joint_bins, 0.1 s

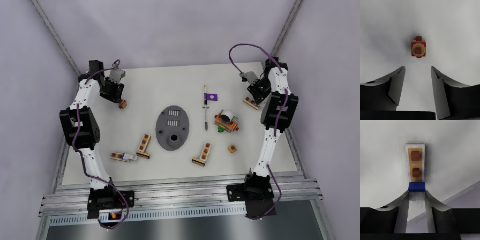R joints -17 136 123 -70 -10 -61, 454 -440 54, 15 15 -98, 70 -71 1, 30. L joints 3 120 104 -48 16 33, 481 307 98, 43 -25 -87, -53 -85 -1, 49. Camera -179 4 974, 50 -2 -86, -6 -100 -1

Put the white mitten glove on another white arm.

128 127 126 129 128 132 0 128 128 128 128 128 128 136
